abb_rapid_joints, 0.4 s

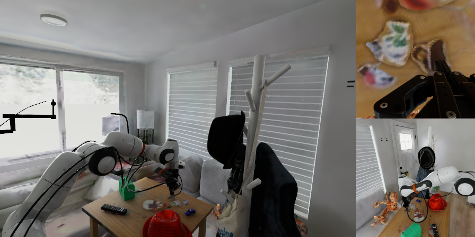R joints -3 32 5 -82 -4 115 5, 715 7 31, -1 0 -100, 3 100 0, 5. Camera -38 -744 647, 72 69 -12, 69 -72 3
MoveAbsJ [-2.9,32.2,5.4,-81.8,-3.6,114.8,5.5], vmax, fine, tool0;
g_MoveTo 5.1;

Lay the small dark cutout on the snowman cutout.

MoveAbsJ [-2.9,32.0,5.4,-82.3,-3.7,115.0,5.5], vmax, fine, tool0;
g_MoveTo 5.8;
